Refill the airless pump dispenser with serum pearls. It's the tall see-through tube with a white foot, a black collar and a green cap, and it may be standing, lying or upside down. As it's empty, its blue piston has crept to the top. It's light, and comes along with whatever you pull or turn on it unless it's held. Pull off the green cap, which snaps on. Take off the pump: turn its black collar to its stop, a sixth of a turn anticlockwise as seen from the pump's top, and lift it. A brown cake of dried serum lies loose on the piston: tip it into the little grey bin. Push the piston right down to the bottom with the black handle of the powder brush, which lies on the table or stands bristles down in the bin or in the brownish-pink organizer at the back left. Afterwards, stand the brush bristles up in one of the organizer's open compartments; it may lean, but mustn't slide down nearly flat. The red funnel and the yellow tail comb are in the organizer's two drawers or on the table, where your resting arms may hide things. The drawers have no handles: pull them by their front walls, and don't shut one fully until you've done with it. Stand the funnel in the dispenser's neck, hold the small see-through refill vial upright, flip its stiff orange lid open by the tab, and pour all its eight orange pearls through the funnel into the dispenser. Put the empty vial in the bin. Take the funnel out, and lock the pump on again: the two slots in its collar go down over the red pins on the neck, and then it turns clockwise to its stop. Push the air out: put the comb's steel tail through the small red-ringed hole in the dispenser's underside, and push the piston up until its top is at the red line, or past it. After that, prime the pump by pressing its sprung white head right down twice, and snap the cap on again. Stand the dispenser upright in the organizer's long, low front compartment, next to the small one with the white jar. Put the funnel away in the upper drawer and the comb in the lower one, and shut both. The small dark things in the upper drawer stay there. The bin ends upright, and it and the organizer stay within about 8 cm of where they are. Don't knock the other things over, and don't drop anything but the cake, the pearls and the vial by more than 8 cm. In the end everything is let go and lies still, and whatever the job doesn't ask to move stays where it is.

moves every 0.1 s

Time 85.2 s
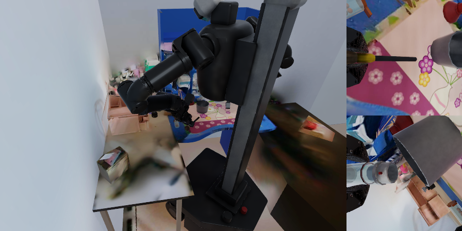C536 R541663553401508511486443419038e659595525 L526695497534581548582500443017e460595410

hold
hold
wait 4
R502501502485501499490
R504503503470503499490
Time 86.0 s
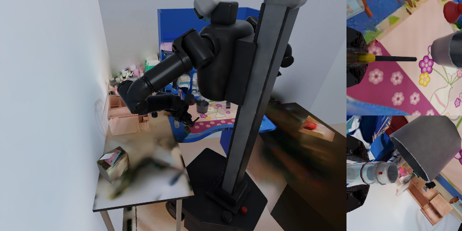C536 R542664554401511512484431429038e660593527 L525695497534581548582500443017e460595410

R504501501466503499490
R505502500465504499490
R505501501466505499490 L500480501
R505502501466505499490 L500460501500501501490
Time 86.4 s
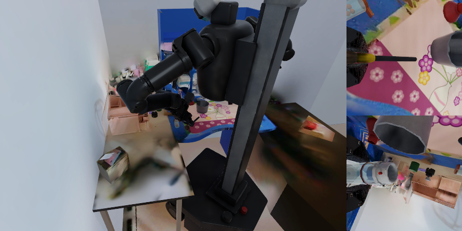C536 R543665555402519511479406474038e662587536 L525691496534581547582499443017e459593410

R505502502466506499490 L495454517508513508490
R505502503466507498490 L490460529515526515490
R490500501466505498490e494493528 L489467533518532520490
R475498501466502499490e488503531 L490471533519534522490e488485517
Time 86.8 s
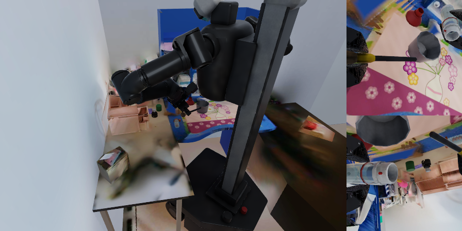C536 R542667556404528508475407526038e661584544 L521675507533579552552531420017e454585414

R459493501466500500490 L491473532519535522490e488483517
R452493503466499499490 L490475531519534523490
R448496503466499498490 L487476532519534525490
R449501504466500497490 L486476533518534525490
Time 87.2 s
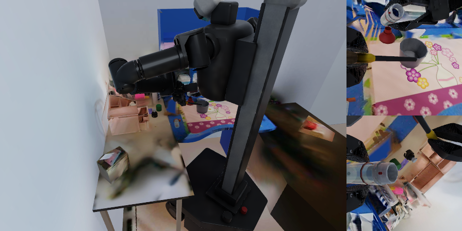C536 R524667556406534492471434569038e652593552 L517664521534575557493562422017e449577422

R450508503466501496490 L485476534519533525490
R451513503467501495490 L483476536519532526490e493478521
R453518504468501493490 L484476535519531527490e494479522
R454519504468501492490 L484472538520531527490
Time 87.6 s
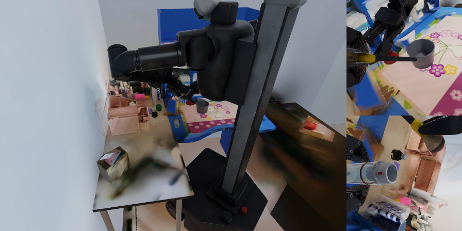C536 R506675556410537476467479592038e637609552 L511654535534572560437565458017e446567431

R463519503476501494490 L485472538520531528490
R472519503483501496490 L485473538520531528490
R486520502491501498490 L487474535519529527490
R494517502 L486474534518528527490e502480521
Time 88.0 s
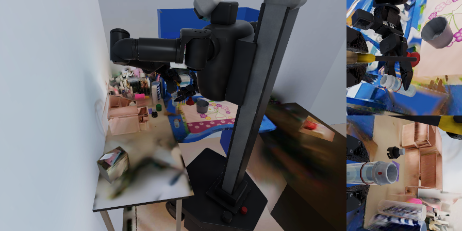C536 R497683557412536470468500595038e625617552 L506643549534568565407537510017e445556442

R499510500e494502502 L489477530516525525490e502484517
R500503500e498499504 L490477530516521522490
L495483522512517516490
L496488515508512512490
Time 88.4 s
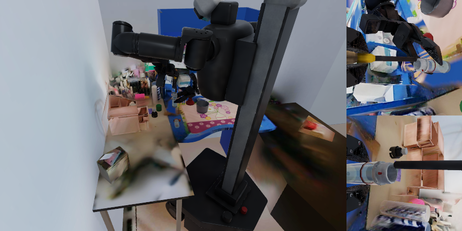C536 R496685556412536469467500595038e624618552 L501636559533565569409504541017e446551447

L498495507503506507490
L501498502
L502500500
hold
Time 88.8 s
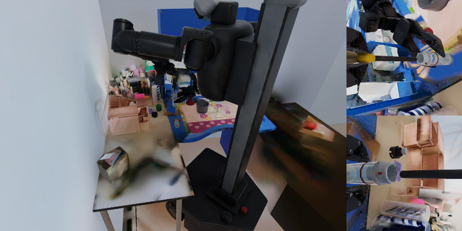C536 R497685556412536470467500595038e624618552 L501635560533565568410499544017e446549449

L502500500
L502500499
L502500499
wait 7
L500508501
L500516501
L501523499
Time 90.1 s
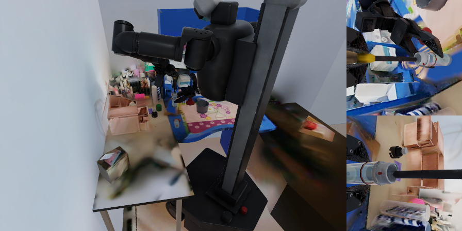C536 R497685557412536470468500595038e624618552 L501638560533565569410500544017e446552450

L501525499
L500525500
L500525500
L500525500
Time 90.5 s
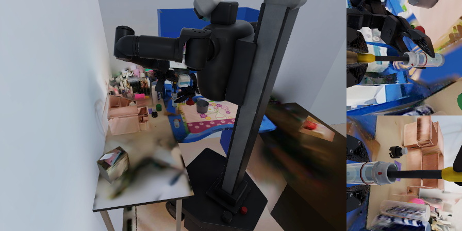C536 R497685557412536470468500595038e624618552 L502647561534564569410500544017e447557452

L501526499e502521503
L500528498e502521502
L500527498
L501523499
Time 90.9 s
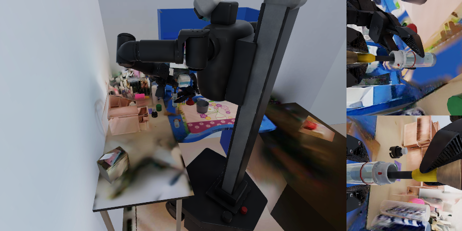C536 R497685557412536470468500595038e624618552 L502656561533564569410499544017e447564453

L501520499
L501516498
L500514498
L500509498
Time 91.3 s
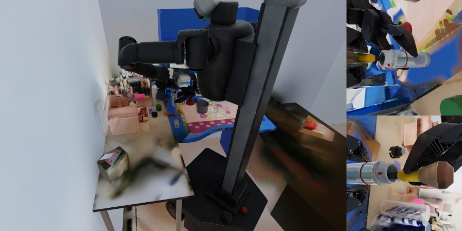C536 R497685557412536470468500595038e624618552 L502661561533564569410500544017e448567454

L500505498
L500504498
L501504498
L500504498
L500504498
L500504498
L500504498
L500504498
L500485498
L499465497
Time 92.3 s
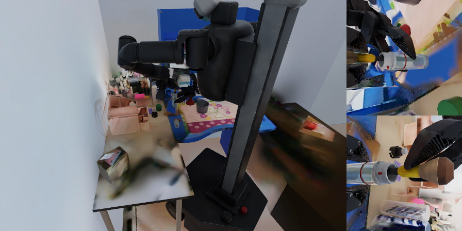C536 R497685557412536470468500595038e624618552 L502659559534566567410501544017e448565453

L498449502
L497447505
L497448503
L497448503e497478485
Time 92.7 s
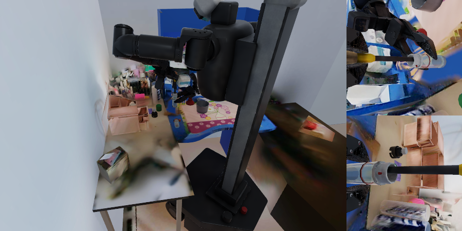C536 R497685557412536470468500595038e624618552 L501639559533566567410501544017e446554448

R500500500500500500529 L486455498501497500490e497483477
R500500500500500500529 L476461493501493500490
R500500500500500499526 L457478483499487501490
R500501500500500499512 L444489477498484502490
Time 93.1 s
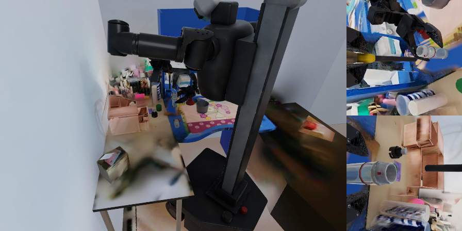C536 R496685556412536469467500595064e625617553 L489628554524567570405501532017e445548436

R516494505 L438496473497482501490
R532488511 L438496473498482501490
R542490514500504493476 L438496473499482501490e505509456
R542493511500508486476 L438497472499482501490e506512459
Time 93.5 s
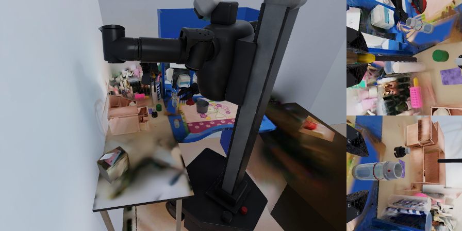C536 R509681562413542474472503596055e634609556 L464627542505570571400500507017e446549419

R539494506500511480482 L439496473500481501490
R537497504500514476493 L438495474501481501490
R535496502501516475500 L438496473501482501490
R534495502502517476500 L437497472501481501490
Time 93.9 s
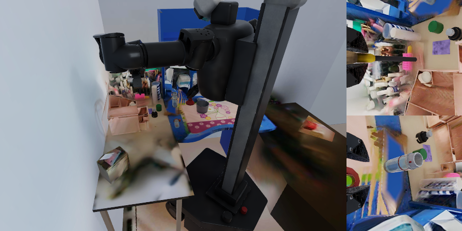C536 R525681565430571494499507600043e645594562 L440626531486570570402499481017e450552406

R530494502503516480500 L438497472502481501490
R526495504503515482500 L438496472503482501490
R519496504502512487500 L437497471503482501490e510511480
R509493505503509492500 L437497471504481502490e509511484
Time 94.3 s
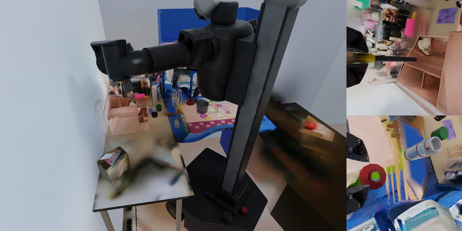C536 R536681567450586509520501598043e645595562 L415625520467567567410499457017e454555398

R504497505502505496500 L447510476504484502490
R498497502 L458523480503488501490
R499499503 L479540487500494500490
L494547494
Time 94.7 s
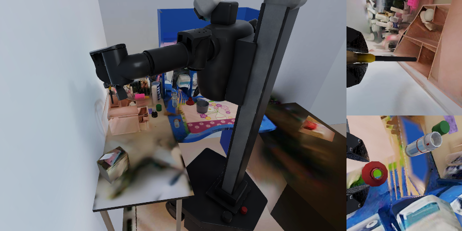C536 R536680567451587511523500597043e644597561 L400635514457563564417499444017e454559397

L503551499
L502551498
L502551498
L502551498e496523515
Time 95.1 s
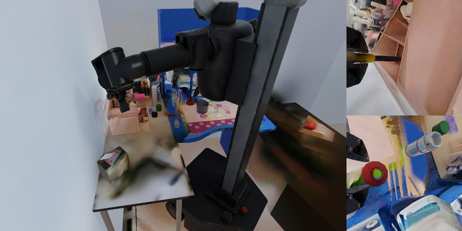C536 R536680567451587511523500597043e644597561 L401655513457564564417499445017e452565403

L501544498e498522513
L500534500
L499517501
L500506500
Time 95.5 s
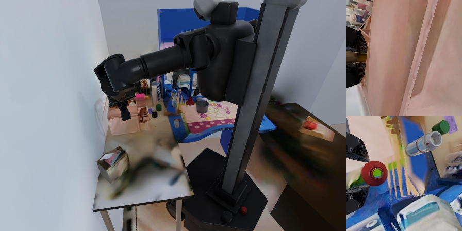C536 R536680567451587511523500597043e644597561 L401666513457564563417500444017e451570407

hold
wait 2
R491509502
R482518504500501500500
R482519503
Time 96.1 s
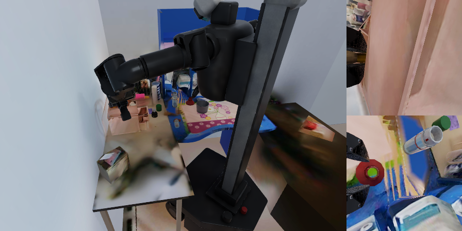C536 R532684569452587512523500597043e640601560 L401666513457564564417499444017e451571407

R486517502
R493509501500500500460
R497502499500500500460
R499499500500500500468
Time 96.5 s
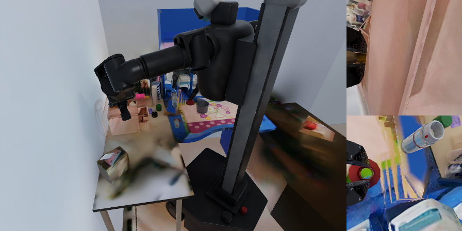C536 R530688569452587512523499597025e637604560 L401666513457564564417499444017e451571407

R499500499500500500477
R499500499500500500477
R500500499500500500477
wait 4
L500500500500500500518
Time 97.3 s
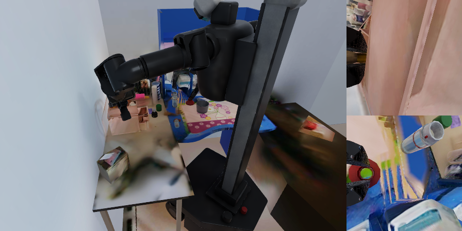C536 R529688569452587512523499597025e637604560 L401666513457564564417499444017e451571407

L500500500500500500518
L500500500500500500516
L501500500500500500507
hold
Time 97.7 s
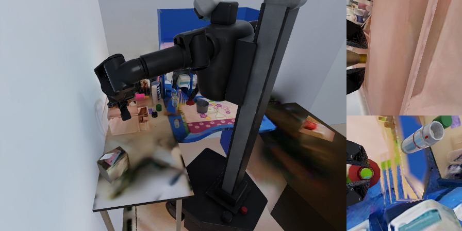C536 R529688569452587512523499597025e637604560 L401666513457564564417499445033e451570407

hold
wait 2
R497481497496503504490 L506488490
R495462494493505507490 L512475480
R491461490486508514490 L514468476
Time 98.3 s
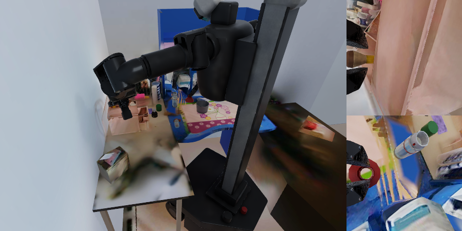C536 R527678566445583507528511595025e641602558 L405660508457565563417499445033e454567400

R488470483479511520490 L515466477501499499500
R493478479474511519490 L529472488508501488540
R493479478472510518490 L541477499515502478540
R491478482472509516490 L548484506517502471540
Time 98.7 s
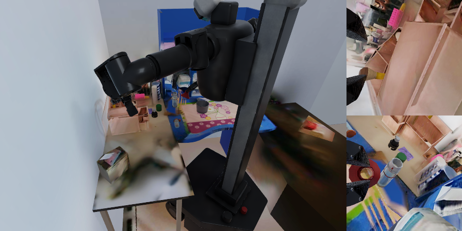C536 R521666557423563488531553579025e649600549 L419650505474563573419526448065e460563389

R490478481471508515490 L550488510517502467528
R488476482470506515490 L551490510514503465517
R488477481469505514490 L551492508511505464508
R487477482469502513490 L550492510508506464500
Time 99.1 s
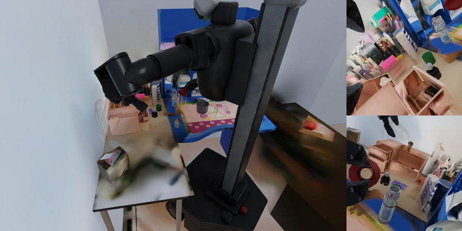C536 R516655548411535471521588544025e649603543 L442645510509550586444574463088e460563389

R486475480468500513490 L550492511506507464500
R486475482468498512490 L551492511503508463500
R486475480468496511490 L552494510501509463500
R485476482470494510490 L552493511499511464500e485523537
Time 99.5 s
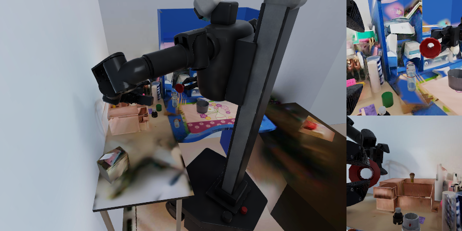C536 R512644539409503458504600498025e642610545 L464640515543532585487595471088e454568400

R486477482472492509490 L552494510496513464500e486529543
R488483487479493506490 L549490513495514465500
R491487491485495505490e478514502 L549492513494515467500
R495493496492497503490e488508499 L545495511493515472500
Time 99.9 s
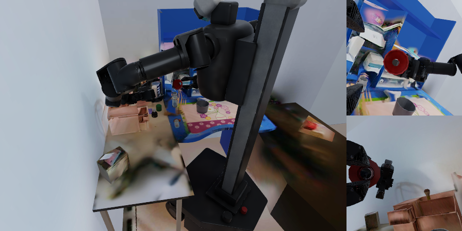C536 R508637534414484452498596471025e633615547 L485635519570508571528589463088e450578420

R497497500 L542498509492515475500
R499498501 L531498508493512481500
L524500506494510487500
L512501502497505494500
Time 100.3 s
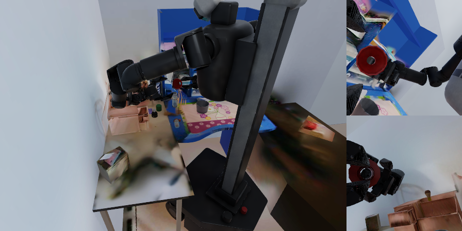C536 R508637534414483452498595469025e632616547 L497633522581494559541576450088e451586438

L504503501
hold
hold
hold
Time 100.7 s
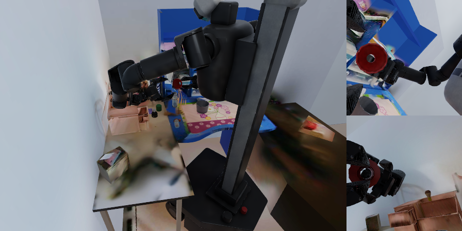C536 R508637534414483452498595469025e632616547 L498634522581494558541576450088e451587440

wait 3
L512499509
L523499518
L527499516
L522499512
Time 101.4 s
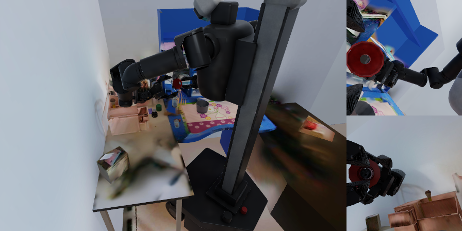C536 R508637534414482452498595469025e632616547 L505634528581494559542576450088e451587441

L512500506499501500460
L504500501499501500460
L500501499500500500460
L500500500500500500460
